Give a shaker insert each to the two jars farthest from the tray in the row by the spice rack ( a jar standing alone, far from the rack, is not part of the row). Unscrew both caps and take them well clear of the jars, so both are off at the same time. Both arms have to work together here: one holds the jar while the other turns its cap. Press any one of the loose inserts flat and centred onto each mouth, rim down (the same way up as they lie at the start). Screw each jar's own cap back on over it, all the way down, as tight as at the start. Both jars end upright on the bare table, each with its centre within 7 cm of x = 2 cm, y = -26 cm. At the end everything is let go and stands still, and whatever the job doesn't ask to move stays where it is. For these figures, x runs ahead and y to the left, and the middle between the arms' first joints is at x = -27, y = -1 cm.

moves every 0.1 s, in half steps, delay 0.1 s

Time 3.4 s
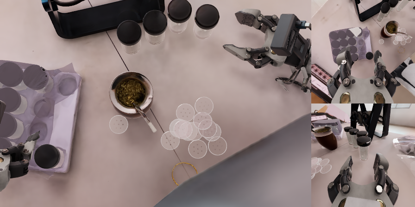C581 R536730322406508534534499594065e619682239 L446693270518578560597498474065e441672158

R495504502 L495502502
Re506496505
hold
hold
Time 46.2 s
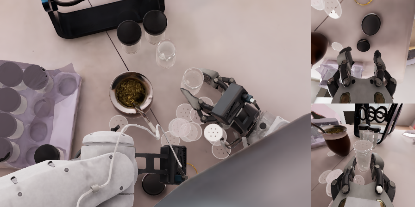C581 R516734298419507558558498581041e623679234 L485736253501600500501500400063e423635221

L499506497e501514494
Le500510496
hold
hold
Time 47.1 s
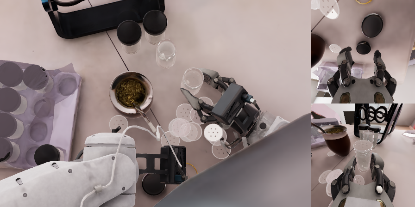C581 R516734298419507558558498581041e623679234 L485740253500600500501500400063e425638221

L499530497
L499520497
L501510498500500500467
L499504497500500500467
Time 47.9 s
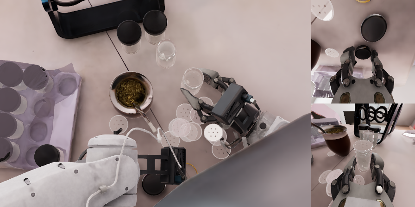C581 R516734298419507558558498581041e623679234 L485744253500600500501500400045e425640221

L504460502500498500490
L508436506500494500490
L519408515503486499490
L526394516503482499490e491466504
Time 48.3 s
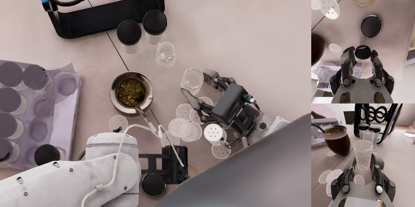C581 R516734298419507558558498581041e623679234 L486736252499600499505499400045e424637221

L531384519503480499490
L531384519503478499490
L536394535503472499490
L540402548503468499490e526438545
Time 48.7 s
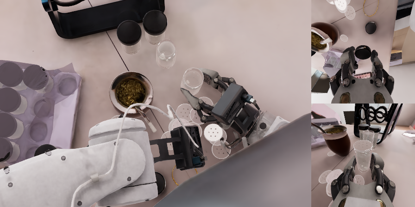C581 R516734298419507558558498581041e623679234 L491714255499600498522499403045e424629224

L546430572503462499490e544444559
L546452592505456503490
L553484596504454502490
L561506598502454501490
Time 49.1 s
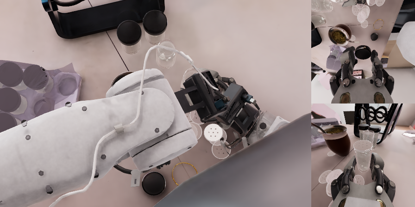C581 R516734298419507558558498581041e623679234 L502701271499600500553501415045e436622236

L561528591498454499490e588502556
L560540588498456499490e592502548
L545554582501460503490
L544566571502462501490
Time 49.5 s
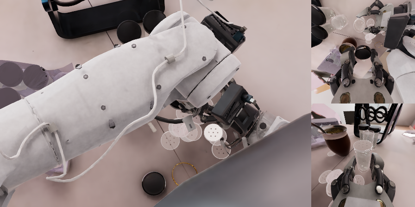C581 R516734298419507558558498581041e623679234 L514708289500600500577500436045e452625245

L533564545500470500490
L522552527497480501490
L509534514497490501490e531508505
L504520505e514498503
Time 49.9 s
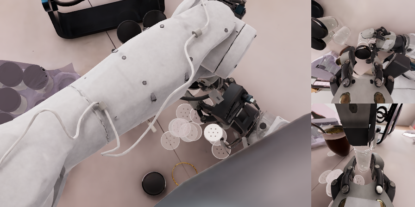C581 R516734298419507558558498581041e623679234 L520719296501600499586499449045e463631247

L496506503
hold
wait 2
L500502500500492500490
L498506499500484500490
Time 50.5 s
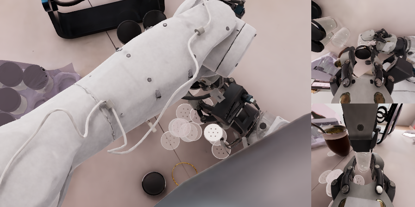C581 R516734298419507558558498581041e623679234 L519720296500600500587500450045e464631247

L498508499500472500490
L500508500501464498490
L503508499501460498490
L501510498498460499490
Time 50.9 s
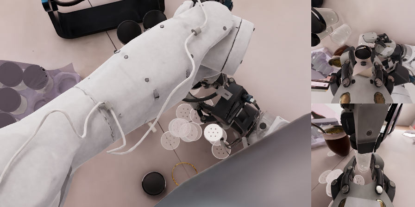C581 R516734298419507558558498581041e623679234 L519721296500600500595501470045e464633247

L501512498498478499490
L501514498500494500490
L501512498
L498514499
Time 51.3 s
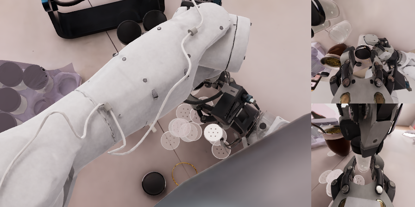C581 R516734298419507558558498582041e623679234 L519724296500600500598500483045e464635246

L500514500
L500510500
L498506499
L498506499
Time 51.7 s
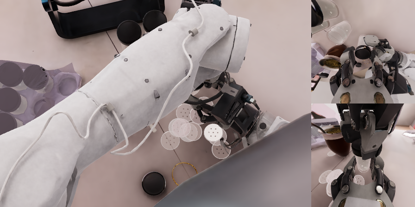C581 R516734298419507558558499581041e623679234 L519725296500600500599500483045e465636246

L499506497
L499506497
L498506499
L498506499
L499506497
L499504497500514500490
L498502499500530500490
L498502499500546500490
L498502499500556500490
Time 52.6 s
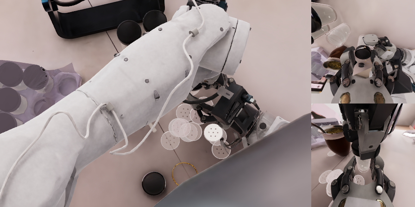C581 R516734298419507558558498581041e623679234 L519725296501600500593499464045e465635247

L498502499499560502490
L498502499501560503490
L500502500502558501490
L501502498500558500490
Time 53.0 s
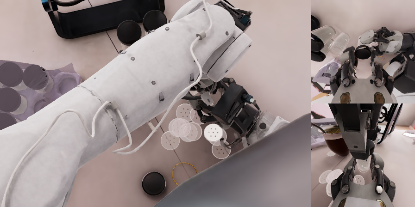C581 R516734298419507558558498582041e623679234 L519725297500600500569500427045e466632248

L501502498500558500490
L501502498500558500490
L501502498500560500490e500504500
L501502498500560500490e499510497
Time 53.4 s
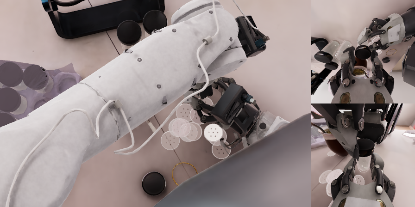C581 R516734298419507558558498582041e623679234 L519724297500600500530500405045e466630248

L502504496500548500490
L502502496500536500490
L502502496500526500490
L502502496500518500490
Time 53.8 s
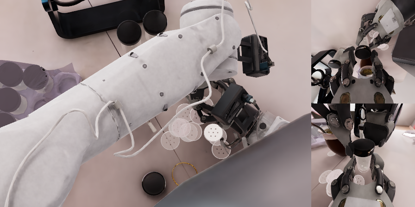C581 R516734298419507558558498582041e623679234 L519725297500600500505500400045e466630248

L502502496500514500490e497514496
L502502496498514499490e497516496
L503504495498512499490
L502502496498514499490
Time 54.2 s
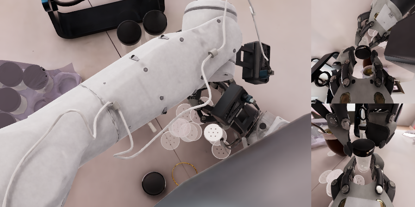C581 R516734298419507558558498582041e623679234 L519724297500600500493500400045e466631248

L500500500500500500490
L500500500500500500490
hold
hold
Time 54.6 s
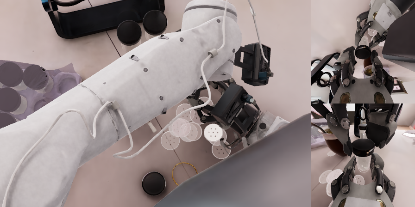C581 R516734298419507558558498582041e623679234 L519724297500600500491500400045e466631248

hold
hold
L500500500500500500520
L500500500500500500520
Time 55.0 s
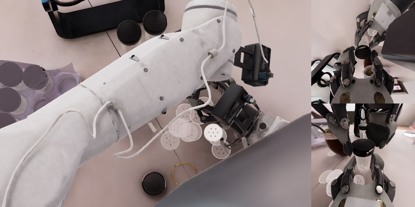C581 R516734298419507558558498582041e623679234 L519724297500600500490500400048e466631248

L500492500500500500515
L500486500
L496466500501494498500
L490448497502490496500
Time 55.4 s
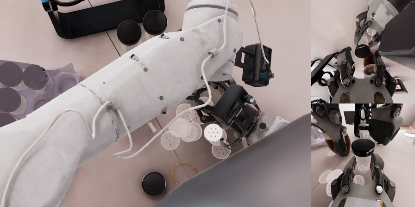C581 R516734298419507558558498582041e623679234 L519722297500600500492500400063e463629247

R500496500 L478438495505476494500
R500490500 L471438491506462492500
R508478506 L471454487506452489500
R516466513 L481468485507448488500
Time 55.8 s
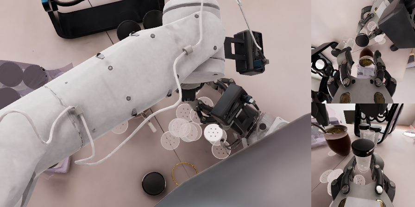C581 R517734297419509557558499582041e625677234 L514711295505600505518504402063e453625245

R541462533 L498492474507448488480
R561468548 L513508466507448486480
R580480563 L532530447506448485487
R589484567 L541540436507448488500
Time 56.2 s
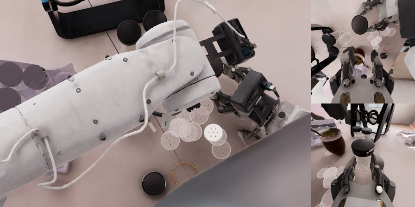C581 R526730303419509557558499582041e630673236 L514711291510599513551506414045e445628241

R582498559 L551556421505452487500
R565508548e509492509 L553566417505454487500
R535516528e493506501 L553576417502456488500
R517518520 L556580419501458489500
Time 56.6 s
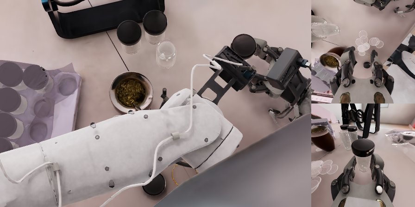C581 R541732313418509557557499582041e635670240 L523722277512597523579505439044e445640237

R502510510 L553576426501464489500
R498502508 L548570430500468491500e532598447
R498502504501502503523 L530552452500478496500e525578452
R499500502500502500523 L523536465497486494500
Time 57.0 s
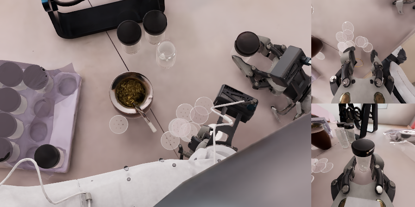C581 R542735314419507558558499581046e633671240 L533737263511595529592501462044e451657230

R497496501500500500518 L508516489499494497500
R496488503 L499506497
R497490505 L496502503
R497492505
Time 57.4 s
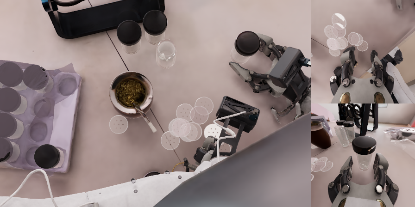C581 R542735314419508558558499581063e633671240 L534739262512595529593499464044e453662227

R498494504
R499496502
hold
hold
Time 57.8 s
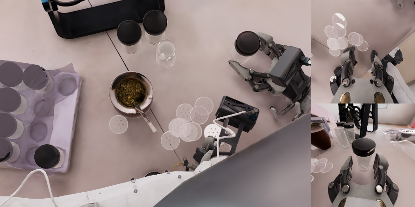C581 R542734314419508558558499581063e633671240 L534739262511595529593500464044e453662227

hold
R505498496 L500508500
R510498494 L498516499
R522498484 L498522499
R530498477 L499526497e505528473
R535498473 L499522497e506528471
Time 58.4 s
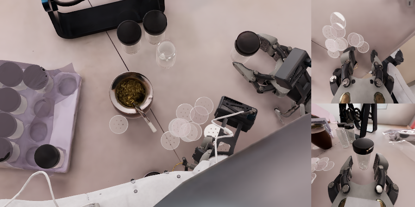C581 R545733312419507558558499581063e635669239 L534743263511595530593501464044e453664225

R535498473 L502518492
R527498478 L501510498
R519500485 L500506500
R508500493 Le503512486
